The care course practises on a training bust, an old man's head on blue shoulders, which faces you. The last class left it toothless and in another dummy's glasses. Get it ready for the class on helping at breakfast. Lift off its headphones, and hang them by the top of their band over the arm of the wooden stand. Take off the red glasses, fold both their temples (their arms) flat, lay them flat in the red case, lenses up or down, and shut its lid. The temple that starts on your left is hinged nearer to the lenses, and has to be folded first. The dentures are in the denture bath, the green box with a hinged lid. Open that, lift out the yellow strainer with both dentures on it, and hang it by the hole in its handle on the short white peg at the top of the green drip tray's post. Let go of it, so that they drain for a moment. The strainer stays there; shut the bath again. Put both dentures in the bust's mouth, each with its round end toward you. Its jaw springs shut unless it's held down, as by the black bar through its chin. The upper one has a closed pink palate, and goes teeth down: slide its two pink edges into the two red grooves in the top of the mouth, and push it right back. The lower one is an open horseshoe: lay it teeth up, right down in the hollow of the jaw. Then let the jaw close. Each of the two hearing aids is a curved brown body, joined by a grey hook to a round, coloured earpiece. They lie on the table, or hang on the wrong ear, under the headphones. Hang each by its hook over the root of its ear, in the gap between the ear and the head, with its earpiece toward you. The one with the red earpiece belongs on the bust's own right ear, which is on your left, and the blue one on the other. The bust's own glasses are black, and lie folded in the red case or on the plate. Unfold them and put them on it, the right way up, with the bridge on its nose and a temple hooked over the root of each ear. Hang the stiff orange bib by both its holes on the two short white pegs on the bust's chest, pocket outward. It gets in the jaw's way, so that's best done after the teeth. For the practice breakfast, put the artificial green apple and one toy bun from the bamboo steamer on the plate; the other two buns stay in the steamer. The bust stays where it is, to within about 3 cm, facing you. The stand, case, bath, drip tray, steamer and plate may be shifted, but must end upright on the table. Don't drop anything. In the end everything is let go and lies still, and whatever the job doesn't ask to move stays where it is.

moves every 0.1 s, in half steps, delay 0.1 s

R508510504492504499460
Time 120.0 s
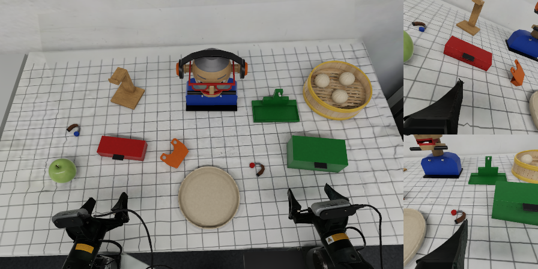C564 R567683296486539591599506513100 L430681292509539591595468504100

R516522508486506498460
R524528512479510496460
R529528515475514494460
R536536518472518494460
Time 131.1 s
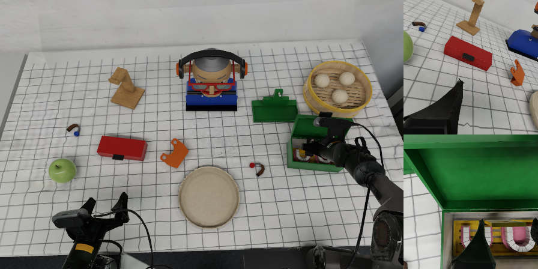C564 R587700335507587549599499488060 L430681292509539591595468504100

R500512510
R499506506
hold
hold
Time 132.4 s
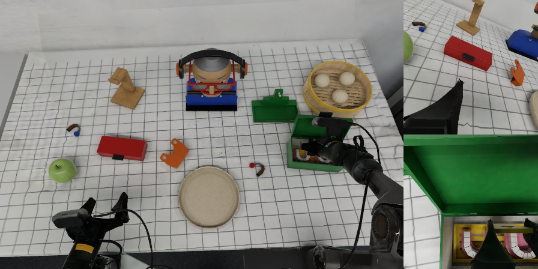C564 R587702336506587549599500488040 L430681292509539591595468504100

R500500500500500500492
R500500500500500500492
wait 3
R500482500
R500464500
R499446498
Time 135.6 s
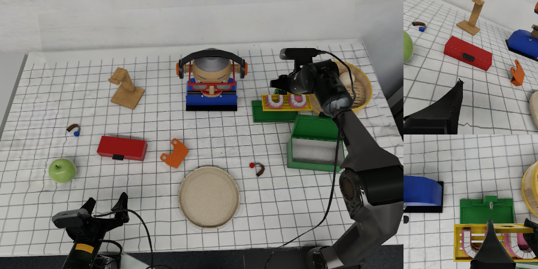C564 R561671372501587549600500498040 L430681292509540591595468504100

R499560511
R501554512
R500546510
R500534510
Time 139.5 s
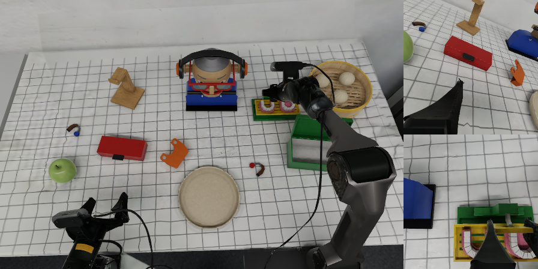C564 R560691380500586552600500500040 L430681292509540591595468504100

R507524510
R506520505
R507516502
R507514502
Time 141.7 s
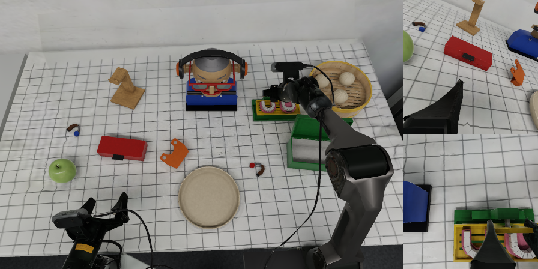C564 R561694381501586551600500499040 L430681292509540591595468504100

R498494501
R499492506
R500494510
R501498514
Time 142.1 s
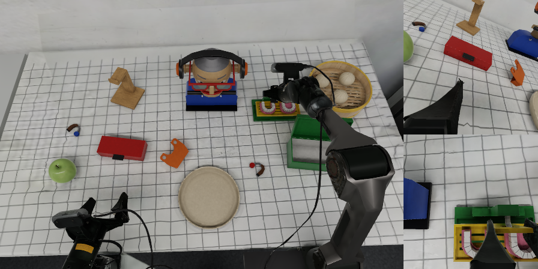C564 R561693380500587550600500499040 L430681292509540591595468504100

R501498512
R500500510
R501500512
R503502510
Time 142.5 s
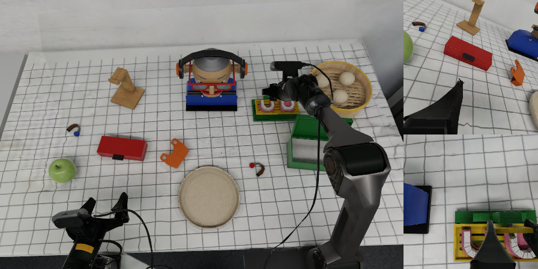C564 R561694383500587550600500499040 L430681292509540591595468504100

R502504509
R502502503
R502502503
hold
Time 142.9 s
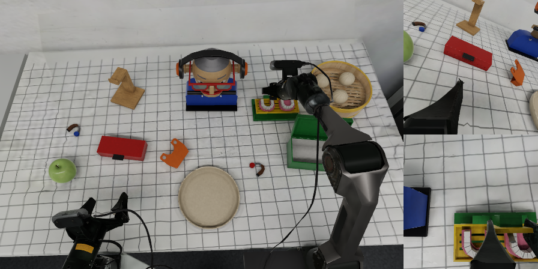C564 R561695384500587550600500499040 L430681292509540591595468504100

hold
R501500502500500500522
R501500502500500500522
R501500502500500500514
hold
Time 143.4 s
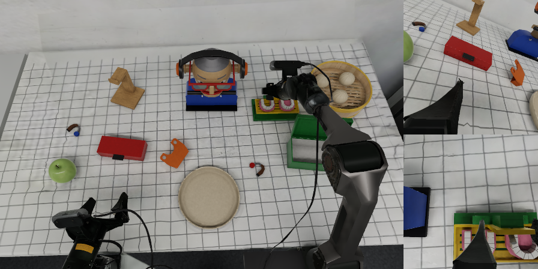C564 R561695384500587549600500499059 L430681292509540591595468504100

R501496502
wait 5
R500484490
R501470482
R501452472
R499440463
R499428456
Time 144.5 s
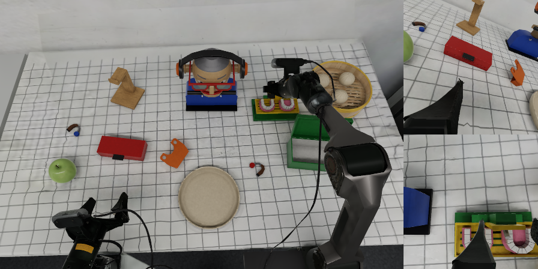C564 R561692383500586550600500499060 L430681292509540591595468504100

R498420451
R495444461
R495472474
R495490486
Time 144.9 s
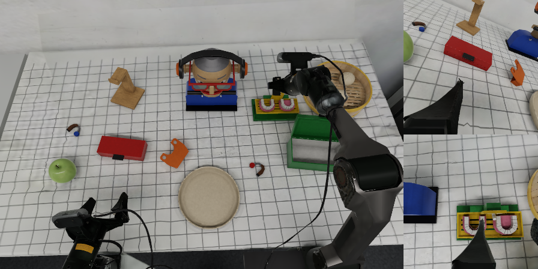C564 R562679377501586550600500498060 L430681292509540591595468504100

R495496491
R493496490
R493496490
R495496494
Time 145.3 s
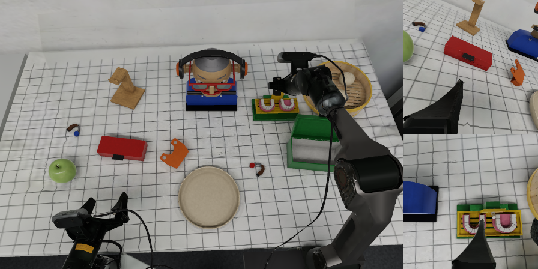C564 R562679377501587550600500498060 L430681292509540591595468504100

R496500495
R499502496
hold
hold
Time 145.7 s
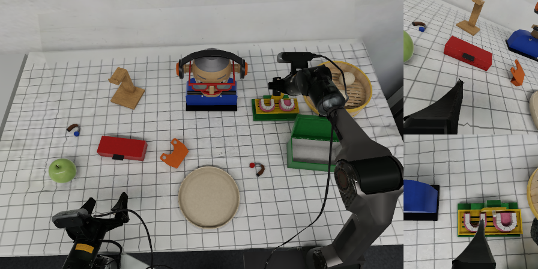C564 R562678376501587550600500499060 L430681292509540591595468504100

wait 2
R528494491494502499492
R557490482487506500492
R567486479487508500485
R578480480487510500485
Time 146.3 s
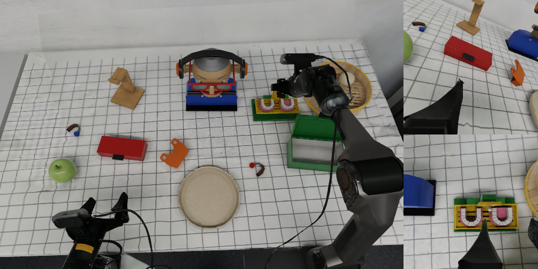C564 R564679374501589546600500498053 L430681292509540591595468504100

R581476481488508501485
R574476481488508501485
R571478481490506500485
R563480484490506500485
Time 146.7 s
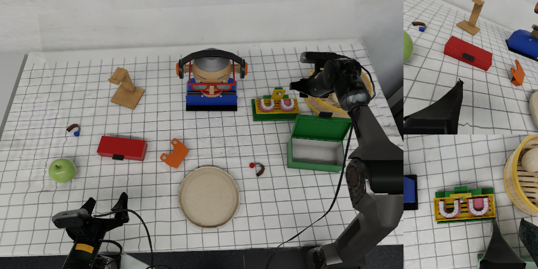C564 R577676370503592538600500493029 L430681292509540591595468504100

R557482486493506500486
R548486491494506499489
R535492493496504501492
R524502495497502500494
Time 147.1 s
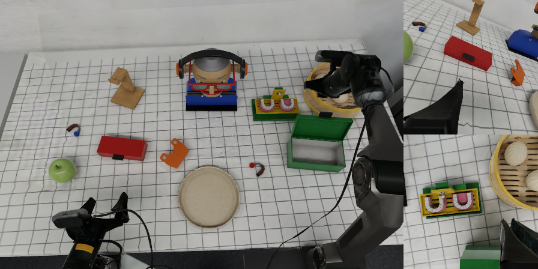C564 R586674367504594533599500490007 L430681292509540591595468504100

R518510497
R513516497
R512518496498502501500
R514516499
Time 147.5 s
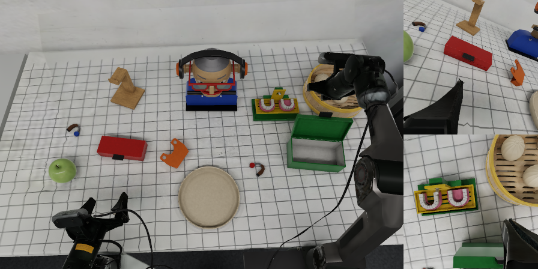C564 R588675365504595531599500489000 L430681292509540591595468504100

R513512500
R514512502
R511506504
R509500505
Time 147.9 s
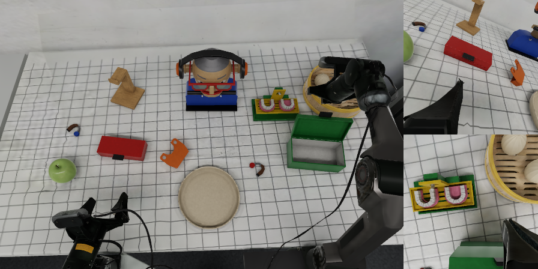C564 R589678364503596529599500489000 L430681292509540591595468504100

R508496507
R508496507
R508498507
R508498507
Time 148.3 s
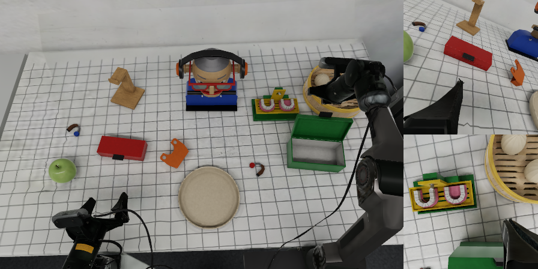C564 R590678364503595530599500489000 L430681292509540591595468504100

R505498506
R504498505
hold
hold
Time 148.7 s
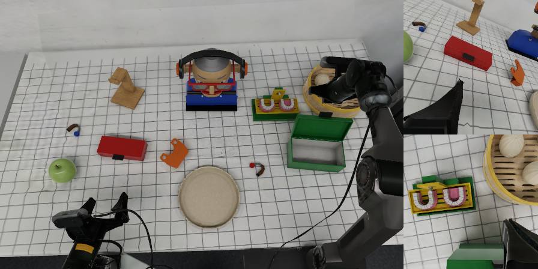C564 R590678364503595531599500488000 L430681292509540591595468504100

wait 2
R499520496
R497540490
R497548480
R495544474
R495516464
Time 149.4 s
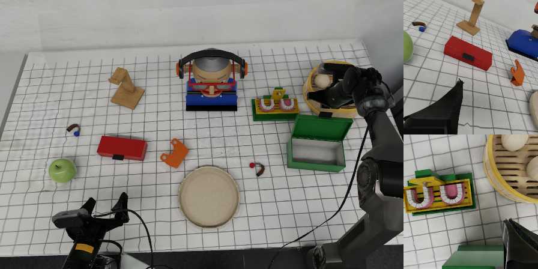C564 R590684362503595531599500488000 L430681292509540591595468504100

R494492456
R493480448
R493480442
R493484438
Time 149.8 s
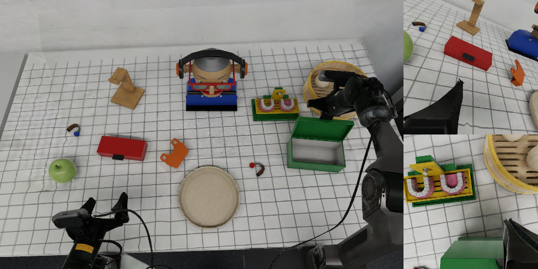C564 R589682356504594533599500488000 L430681292509540591595468504100

R491490436494500499500
R492496433494500499500
R490502432494500499500
R492508430493500500500
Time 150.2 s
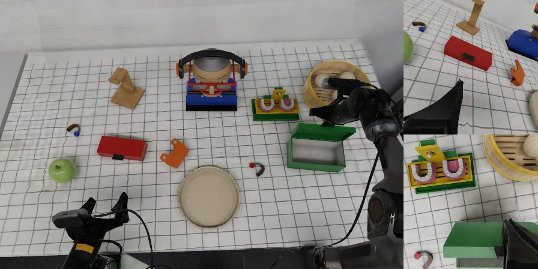C564 R588679348504594533599500488000 L430681292509540591595468504100

R492512433
R493520435
R494526436
R495532444
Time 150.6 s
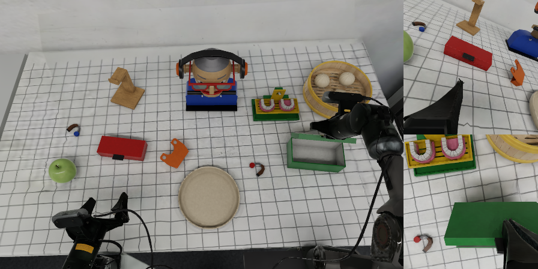C564 R587680336503595531599500488000 L430681292509540591595468504100

R494536446
R496542452
R497544460
R498534471
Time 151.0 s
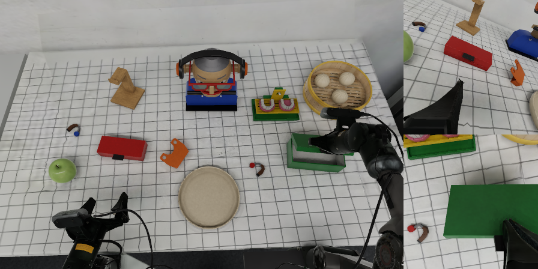C564 R586685328504595531599500488000 L430681292509540591595468504100

R497530480
R498528484
R498528484
R497526487
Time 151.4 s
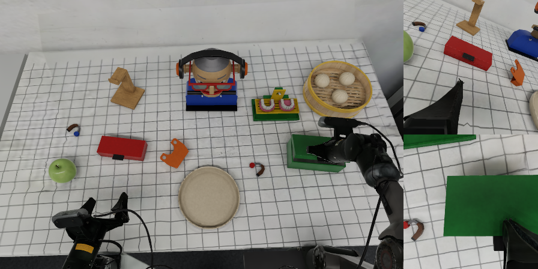C564 R586690324504595531599500489000 L430681292509540591595468504100

R499520488
R498518491
R498520491
R500522493
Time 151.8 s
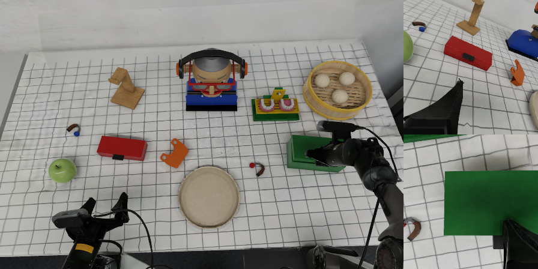C564 R585693323504595531599500489000 L430681292509540591595468504100

R500520493
R498516494
R498512494
R498512494
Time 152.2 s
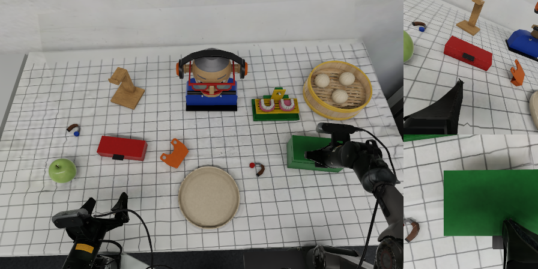C564 R585694323504594532599500489000 L430681292509540591595468504100

R498512494
R498512494
R499510496
R499508496
R500504497
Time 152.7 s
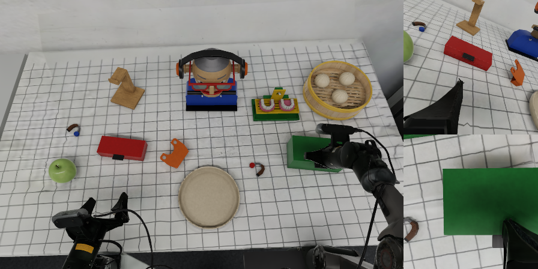C564 R585695322504595532599500489000 L430681292509540591595468504100

R499504498
R499504498
R499504498
R499504498
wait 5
R500480497 L479498511498492514460
R500458497 L455496524497486525460
R500432493 L444492535497484535460
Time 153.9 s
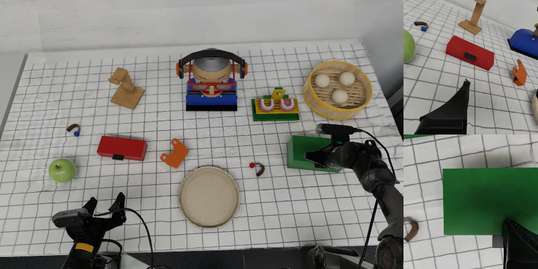C564 R585695322504595532599500489000 L430682292508540591595469506085

R500406493 L442486539498486540460
R500414497506500498500 L459482532500492530460
R502440499507500500500 L460484533499496531466
R502462499506500498500 L458488540495498536482
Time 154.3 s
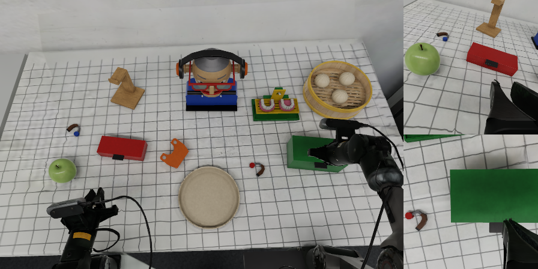C564 R585686320503596528599500489000 L421682297491545589598489515010

R503470500506500498500 L455496550492502542500
R502470503507502500500 L457498556491506544500
R504470505509500498500 L467512558490514540500
R504470505509500498500 L473522561487522535500
